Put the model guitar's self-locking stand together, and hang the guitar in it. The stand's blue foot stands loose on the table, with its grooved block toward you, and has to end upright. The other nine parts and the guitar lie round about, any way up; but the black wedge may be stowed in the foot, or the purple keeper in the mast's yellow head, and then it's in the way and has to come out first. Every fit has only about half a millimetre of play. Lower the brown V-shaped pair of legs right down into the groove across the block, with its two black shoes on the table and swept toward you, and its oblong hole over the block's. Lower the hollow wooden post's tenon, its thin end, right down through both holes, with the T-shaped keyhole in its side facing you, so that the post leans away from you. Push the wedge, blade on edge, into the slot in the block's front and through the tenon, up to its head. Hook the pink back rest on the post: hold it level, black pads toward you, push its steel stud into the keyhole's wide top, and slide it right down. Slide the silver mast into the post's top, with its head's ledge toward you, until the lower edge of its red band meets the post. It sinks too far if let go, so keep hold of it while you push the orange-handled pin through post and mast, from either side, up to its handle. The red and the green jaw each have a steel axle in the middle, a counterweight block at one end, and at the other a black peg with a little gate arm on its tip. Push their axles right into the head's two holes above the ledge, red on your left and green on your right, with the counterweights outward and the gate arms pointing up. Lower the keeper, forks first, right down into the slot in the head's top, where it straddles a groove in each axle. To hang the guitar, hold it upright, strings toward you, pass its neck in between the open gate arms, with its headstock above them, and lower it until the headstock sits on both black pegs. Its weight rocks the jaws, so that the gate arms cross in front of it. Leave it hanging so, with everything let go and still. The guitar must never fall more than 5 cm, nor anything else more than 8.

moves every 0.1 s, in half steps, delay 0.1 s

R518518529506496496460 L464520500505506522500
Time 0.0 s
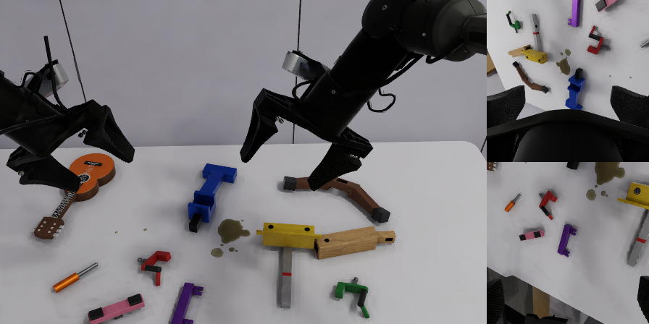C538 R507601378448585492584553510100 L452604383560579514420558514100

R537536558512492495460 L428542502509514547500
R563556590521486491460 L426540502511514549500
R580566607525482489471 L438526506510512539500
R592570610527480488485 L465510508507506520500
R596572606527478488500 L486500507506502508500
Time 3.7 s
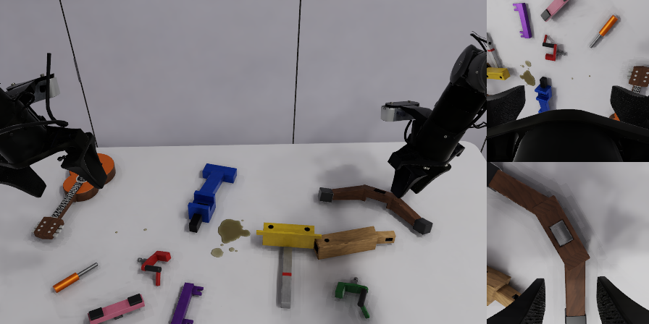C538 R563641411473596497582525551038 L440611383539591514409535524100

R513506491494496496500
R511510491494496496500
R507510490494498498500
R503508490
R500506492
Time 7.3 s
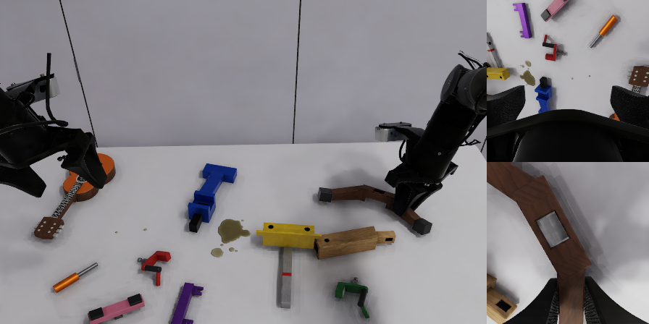C538 R563649408474596489581528552018 L440611383539591514409535524100

R500500500500500500484
R500500500500500500484
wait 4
R500482500
R500466500
R488450501507490488490
R478434507515480477490
R445428521528470468490
R420434531536464464490
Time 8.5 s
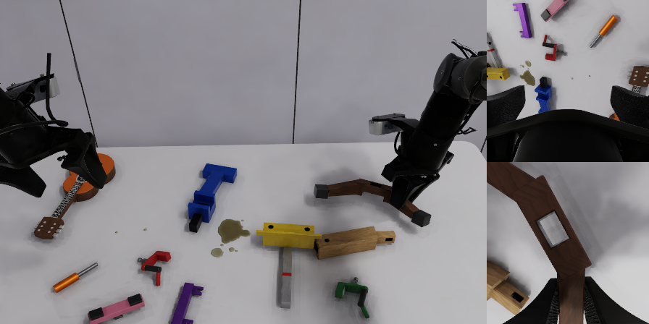C538 R559642408483598492577519561018 L440611383539591514409535524100

R383446539535476482490
R361456546532488498490
R345460539525496514490
R339458539523500519490
R332458526519502525490
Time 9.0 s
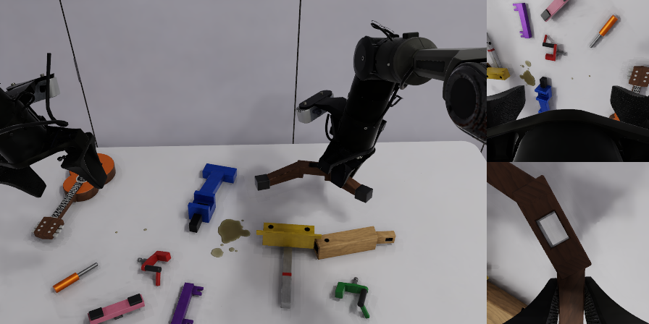C538 R533636413487599507567503574018 L440611383539591514409535524100

R329462514514504527490
R332474492511504521490
R341486475507504512490
R370518454502506496490
R399542444501508482490
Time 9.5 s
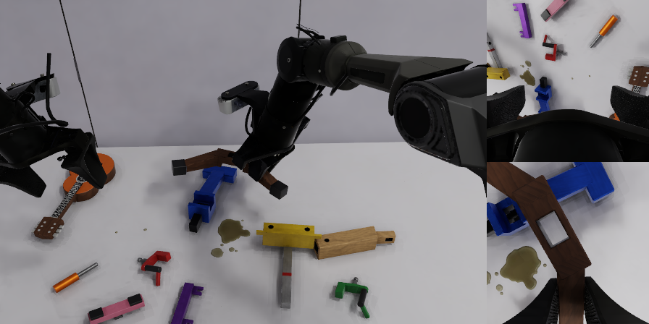C538 R496633409475596513566507574018 L440611383539591514409535524100

R442548463503508480490
R473544484507506486490
R494524508508506494490
R505512516506506498490
R505502514506504500490
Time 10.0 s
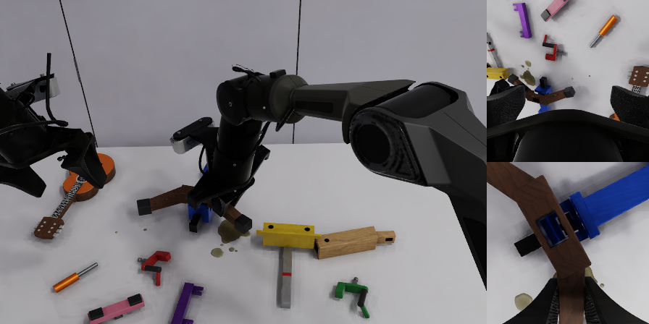C538 R488643402485598513568501574018 L440611383539591514409535524100

R503496512
R503496512
R503496512
R503496512
R505496512
R503496512
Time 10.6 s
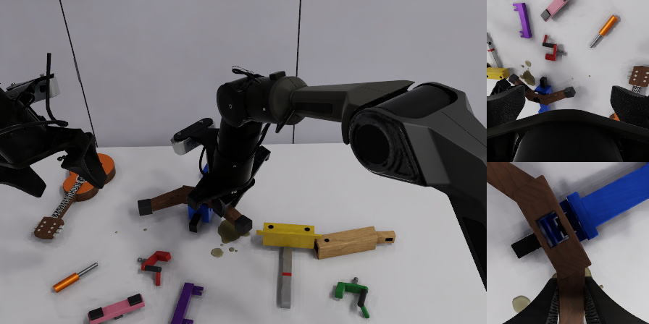C538 R488643403485598513568500573018 L440611383539591514409535524100

R503496510
R502494506
R502496502
R502496500
hold
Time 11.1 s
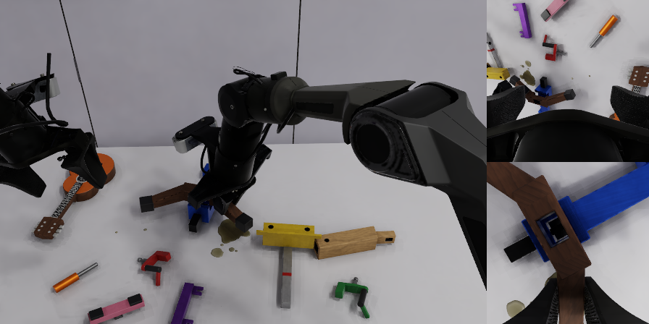C538 R488643404485598515569499573018 L440611383539591514409535524100

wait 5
R500500498
R502500498
R502504498
R502506498
R500504500
hold
hold
hold
R498504500
R498506500
R498508500
R498508500
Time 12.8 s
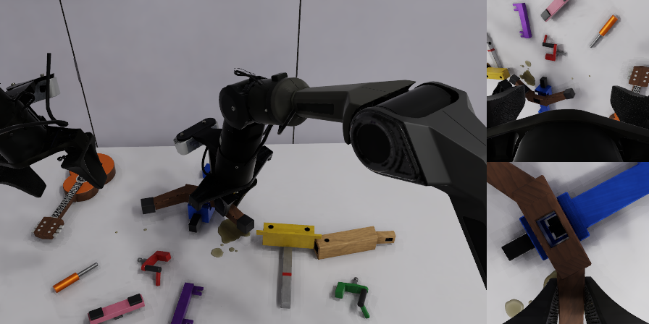C538 R489644404485598515569499572018 L440611383539591514409535524100

R498508500
R500510500
R500512500
R500512498
R500512498
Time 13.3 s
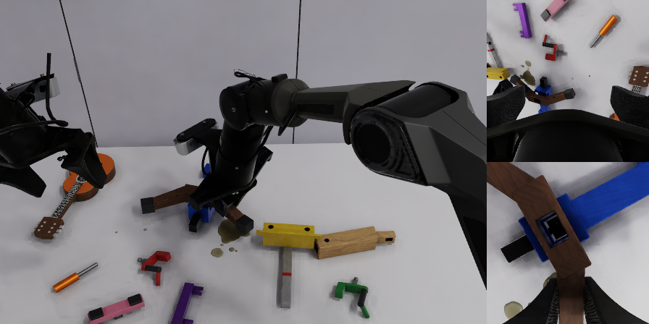C538 R489644404485598516569499572018 L440611383539591514409535524100

R500512498
R500510498
R500510500
R500510498
R500508498
R500506498
R500504500
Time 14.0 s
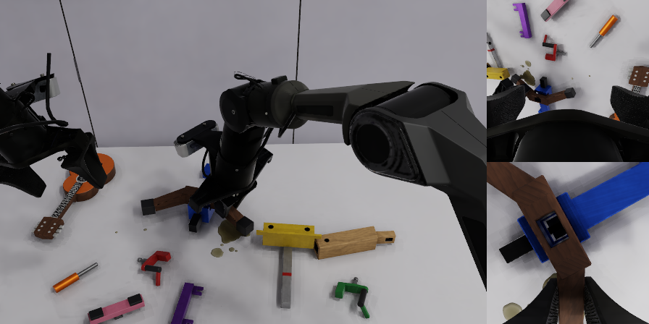C538 R489645404485598516569499572018 L440611383539591514409535524100

hold
hold
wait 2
R498504498
R498508498
R498508498
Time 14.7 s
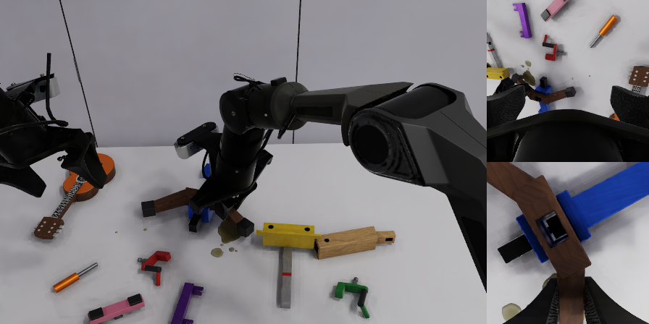C538 R489646404485598516569499572018 L440611383539591514409535524100

R498506496
R498504496
R500502496
R500502498
hold
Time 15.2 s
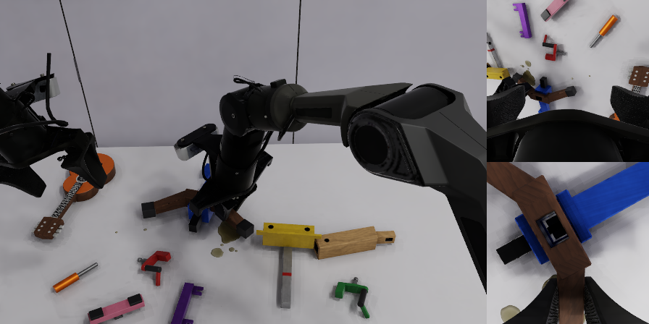C538 R489647404485598516569499572018 L440611383539591514409535524100

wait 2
R500504498
R500504498
R502504498
R502504498
R502504498
hold
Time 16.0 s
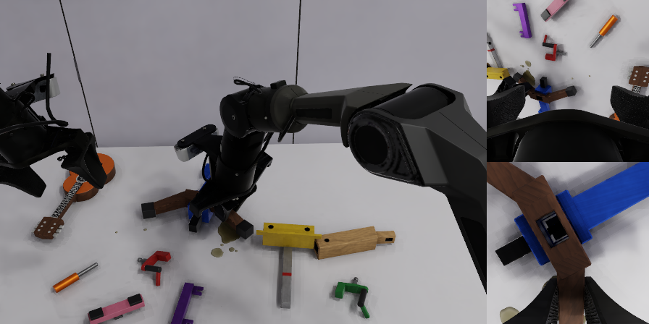C538 R489647404485597516569499572018 L440611383539591514409535524100

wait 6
R500504496
R502506496
R502504498
hold
hold
hold
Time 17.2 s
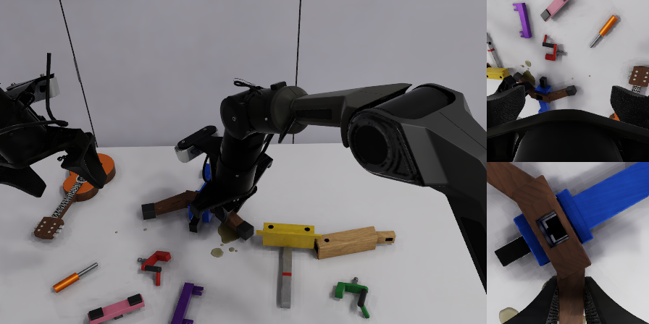C538 R489647404485597516569499572018 L440611383539591514409535524100

hold
R500508498
R502514500
R502514500
R502510500
R500506500
R500504498
hold
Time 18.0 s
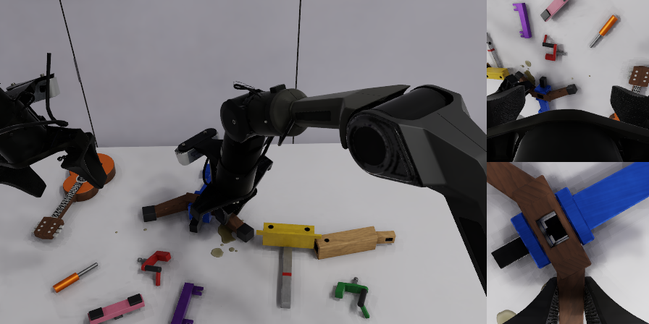C538 R489649404485598516569499572018 L440611383539591514409535524100

R500504500
R500504500
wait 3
R500500502500500500514
R500498504502500500513
R500498502502500500510
R498490506
R495486510
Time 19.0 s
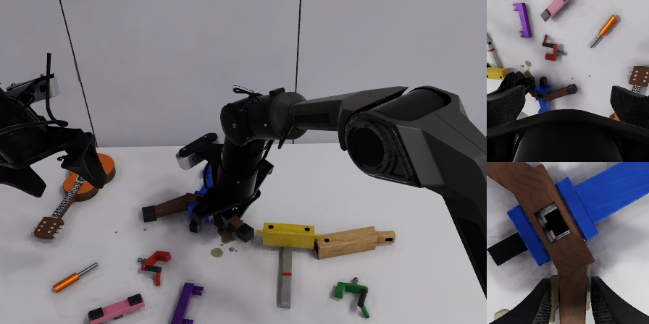C538 R489651403486598514569499572029 L440611383539591514409535524100

R495486510
R495484510
R495484510
R495486510
R496486508
R496488508
R496488506
R496488506
R498492504
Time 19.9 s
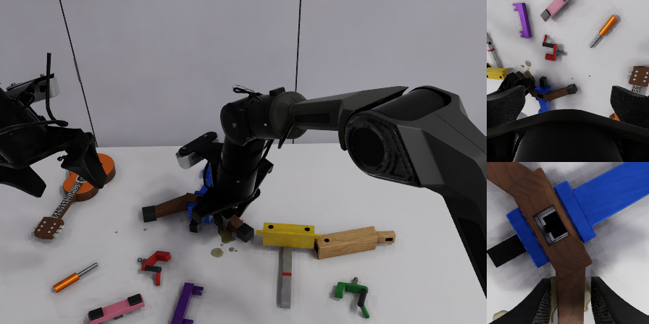C538 R489650403485598516569499573029 L440611383539591514409535524100

R500496502
hold
hold
hold
R500470492498506500500 L510516503502518494460
R501440484498512500500 L518534505507536488460
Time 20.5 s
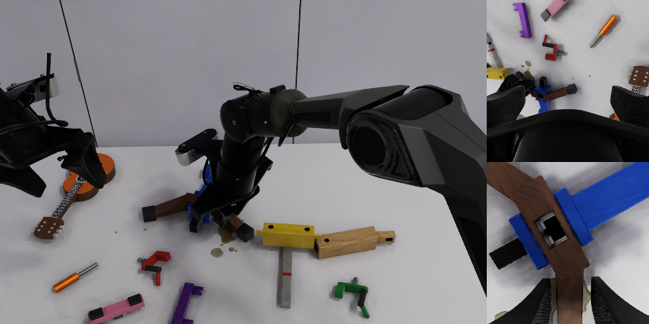C538 R489648404485597517569499572029 L441611383539591514410535526086

R491442479496536498500 L529550510513554479460
R479458475494558496500 L535560510518562473473
R467480474496576496500 L537560514526564467486
R467494474498586498500 L537556516530562466500
R467510478502590500500 L533552520538556464500
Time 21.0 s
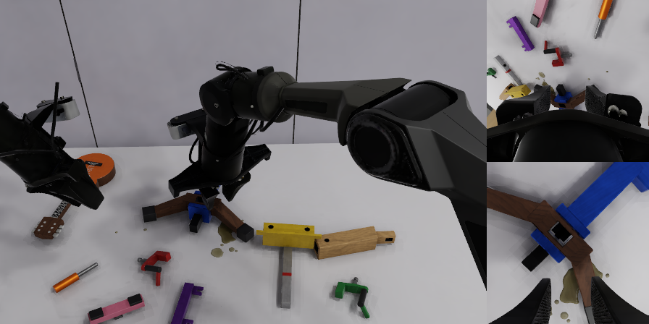C538 R484637402491597521589498546029 L445622385556583508431541560040

R467524480504592500500 L529550522542552464500
R469532482510588501500 L524550535548544463500
R469534482514584503500 L521550547554538461500
R481530487512562503500 L516552563561530458500
R491524489508542500500 L510554575567524456500
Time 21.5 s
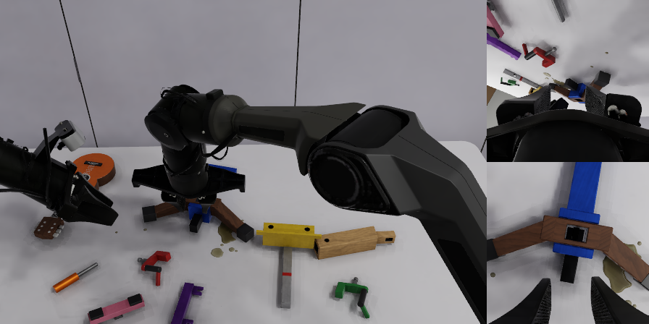C538 R476639401503595531599501487029 L448634392576564510464528589040

R502518494502520496500 L512550571562516462500
R506516496498510496500 L514544563556508465500
R510516497496504494500 L518526539537504476500
R508518494496502494500 L521512519519504483500
R510518495496500494500 L518500505507504488500
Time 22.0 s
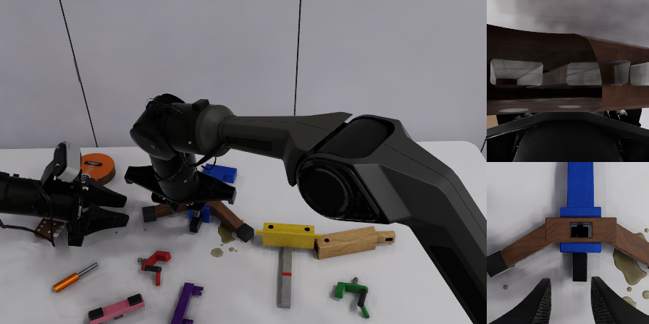C538 R474639401505594534597504475029 L449646406588541524475497597040

R510518495496500494500 L516494497503504490500
R508514494496500494500 L514494493498502492500
R506512496 L514496493498502492500
R504506498 L512496493498502492500
L513496491498502492500
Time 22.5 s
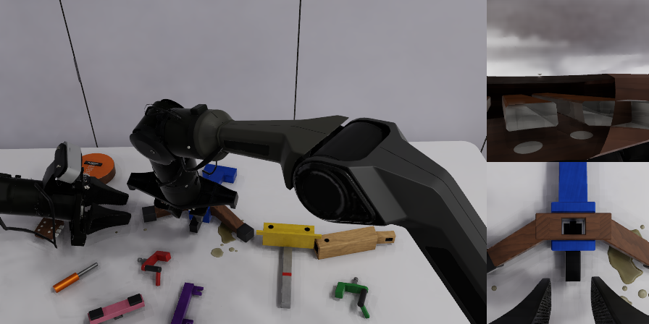C538 R476642400508594532597500474029 L450646406589539525475496597040

L510498493496502494500
L506500492
L504502494
L502502496
hold
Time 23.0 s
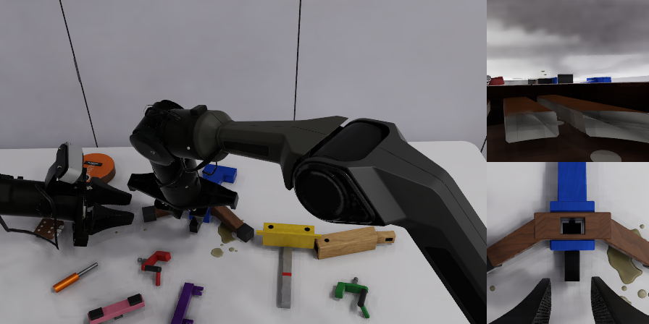C538 R476642400508594532597500474029 L451646406590537523476497597040

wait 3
R502510504502502500500 L512504503500502498500
R504522508502504498500 L524506503
R506528508 L528506506500502496500
R506532506 L525502510
R502526506 L519500513502502498500
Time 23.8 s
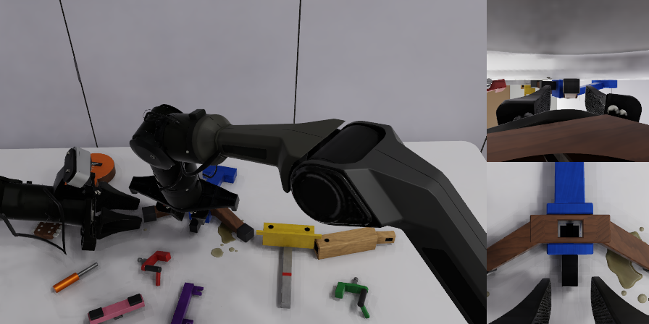C538 R476644400510594533597499474029 L455647405591536522477499597040

R502524508 L515500513
R502524508 L513500513502500498500
R502520508 L511500511
R502518506 L509500511
R500514506 L509500511
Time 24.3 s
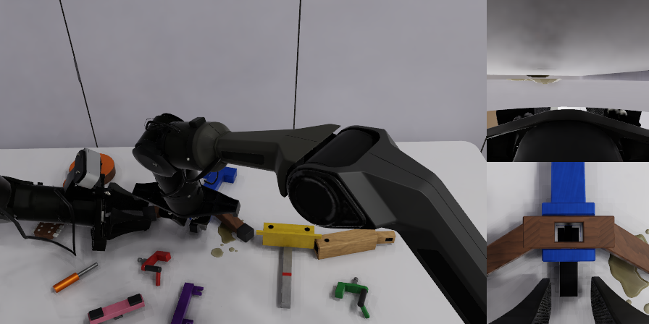C538 R477648401511594533596498474029 L458648405592534521478500598040

R500512506 L505498510
R500510504 L501498510
R500508502 L499498510
R500506502 L497498510
R498506502 L497496510
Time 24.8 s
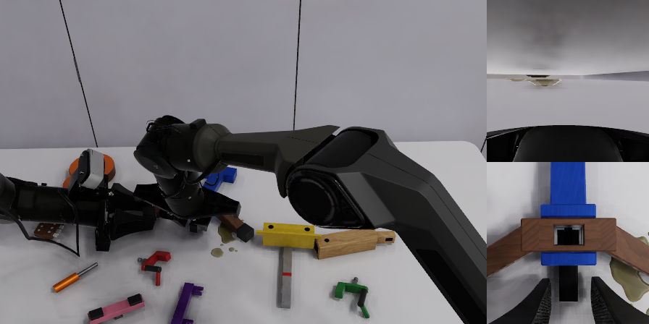C538 R477649402510594533596498474029 L459649406592534520478500598040

R500506502 L497496510
R500506500 L498498508
R500502500 L498500506
R500500500500502500471 L498500504502500500461
R500500500500502500471 L500502502502500500461
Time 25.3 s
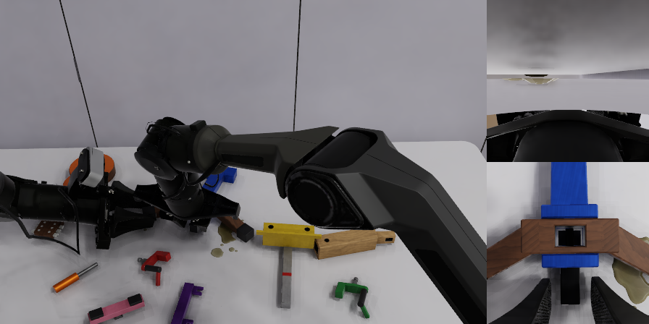C538 R477649402510594533596499473022 L459648407592534521478499598032

R500500500500502500486 L500502500500500500477
R502500500500500500488 L500502500500500500481
R502500500500500500488 L500502500500500500481
R502500500500500500488 L500502500500500500481
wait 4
R497500490
R495500480
R492502471
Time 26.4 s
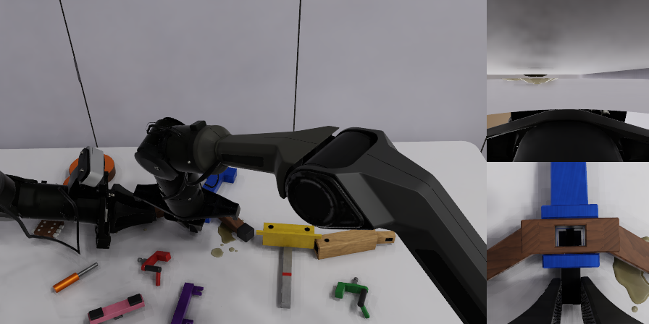C538 R477649402510594533596500472014 L459648407592533521478498598021

R492502465
R489502457
R485502449
R481502445
R478502439494498498490 L496500504
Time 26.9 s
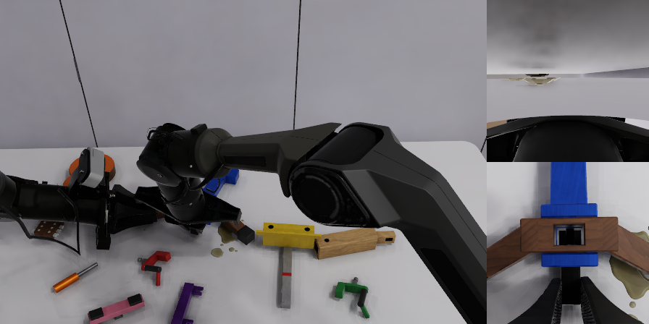C538 R477649400509593536596501471014 L460648406592533520480498598021

R477502445494496498490 L496500506
R477502447494496498490 L496502506
R482500459 L496500504
R488500465 L496500504
R488500465 L498500504
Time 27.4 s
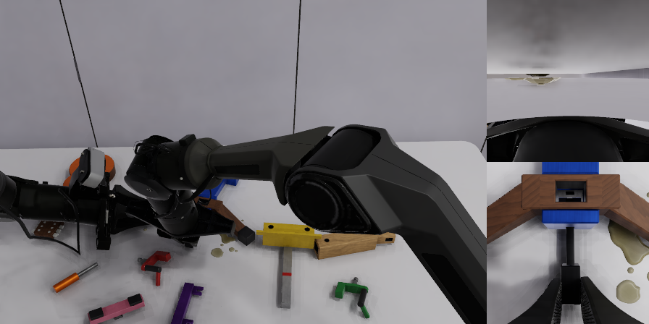C538 R475650394511593534596499472014 L460648406592533520480498598021

R488500467
R488500469
R489500475
R491498481
R493498486
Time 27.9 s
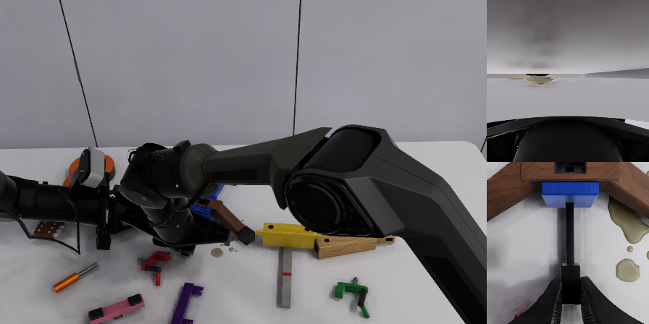C538 R474650390511593534596499472014 L460648406592533520480499598021

R495498488
R495498488
R495498488
R495498490
R494498494
R496498496
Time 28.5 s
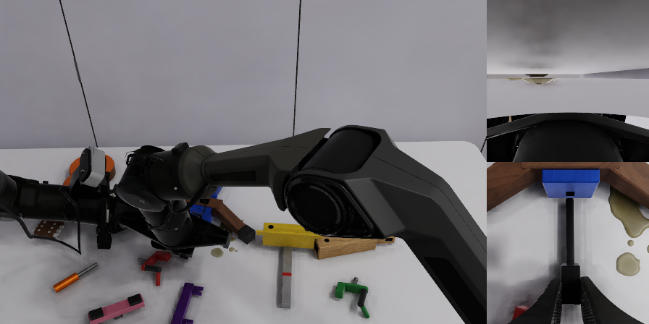C538 R474650389511594534596498473014 L460648406592533521479499598021

hold
hold
hold
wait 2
R503486488500510502490 L500502498500500500517
R508476474498518502490 L502500500500500500517
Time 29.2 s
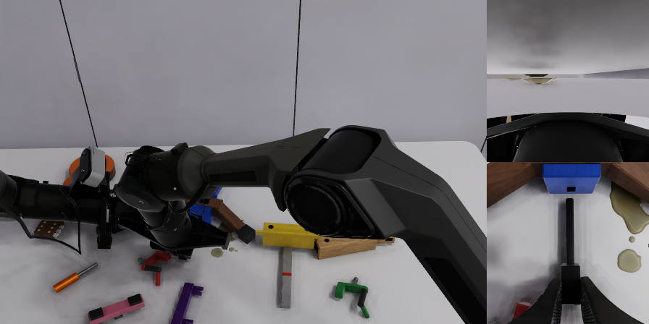C538 R473650388511594533596499472014 L460648407592533521478499598022

R522468463498542500490 L502500500500500500513
R540468460496560500490 L506494492
R538492470498552498490 L507490490498506494500
R529514482498536498490 L507490490498506496500
R520522493498518496490 L481484487500502498500
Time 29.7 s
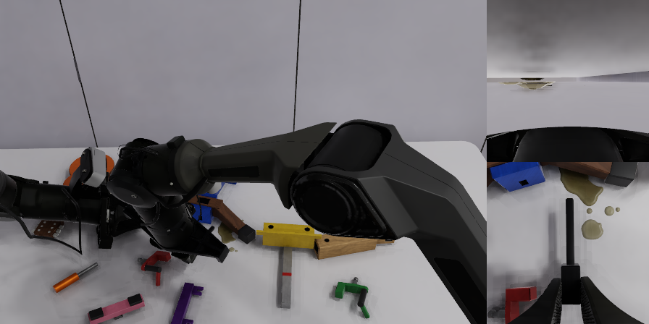C538 R477645382517594529584501446014 L459649408591535523477498597036

R514522497498508496490 L453480485
R512518499 L447480485502500504500
R512516499 L453484485500498506500
R512516499 L475492486500500506500
R510514499 L493498490
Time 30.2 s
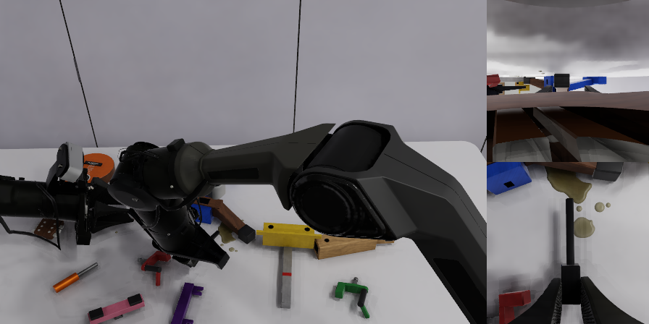C538 R478646382518594528581502442014 L451645406590535525474499597036

R510514501 L500502492
R508512500 L500504494
R508508500 L500504494
R506504502 L500504494
R502500502 L500502496
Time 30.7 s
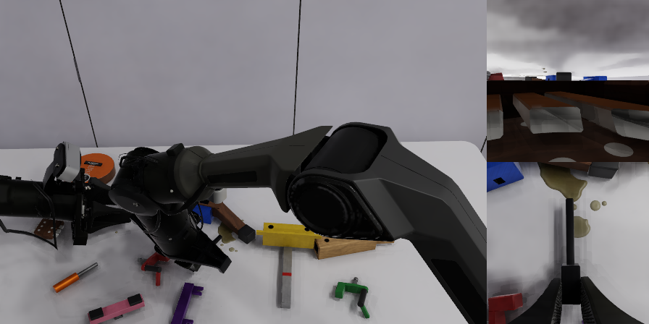C538 R478648381520594527581500442014 L451645406590536524474499597036

hold
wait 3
R502504502
R502510502
R502510502
R502512504502500498490
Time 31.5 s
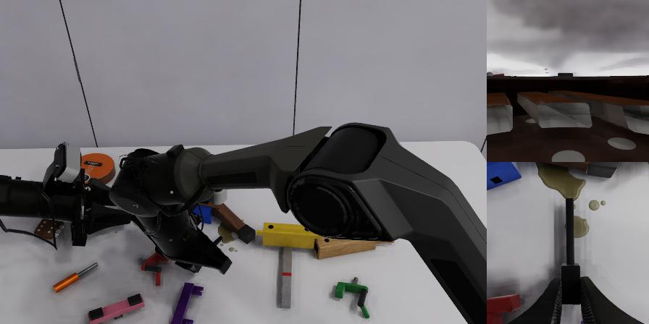C538 R479649381520594526581499442014 L450645405590536524475499597036

R502514504
R502510504
R498504504
R498504502
R500504502
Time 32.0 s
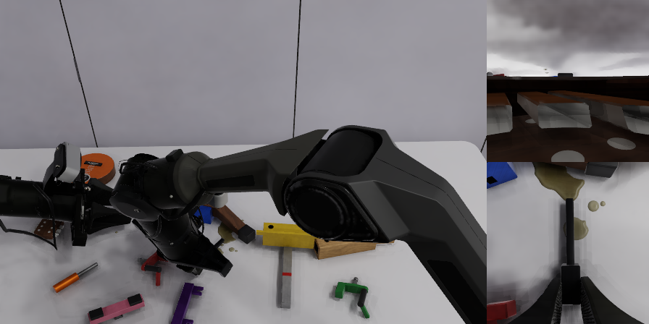C538 R479650381521594527581499441014 L450645405590536524475499597036

R498504502
R498504502
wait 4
R500502498500500500514
R498500498500498500513
R498500498500498500509
